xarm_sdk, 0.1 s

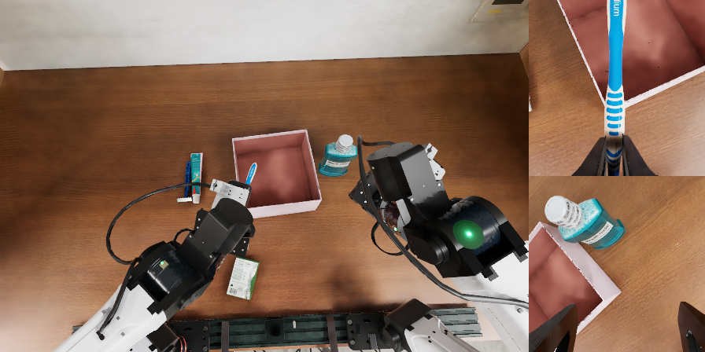R 248 -186 239, 50 -6 -86, -59 -76 -29, 59. L 232 78 168, 58 -22 -78, -33 -94 2, 10. Camera 66 22 794, 37 -1 -93, -4 -100 -1
right.set_servo_cartesian([247.6, -186.3, 238.8, -161.4, -24.5, -45.9])
right.set_gripper_position(529)
left.set_servo_cartesian([232.2, 78.0, 168.0, 178.9, -38.3, -18.9])
left.set_gripper_position(89)

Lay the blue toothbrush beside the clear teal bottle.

right.set_servo_cartesian([254.4, -159.4, 254.1, -162.3, -4.8, -54.8])
right.set_gripper_position(445)
left.set_servo_cartesian([230.9, 41.5, 179.8, 185.6, -40.5, -44.8])
left.set_gripper_position(0)
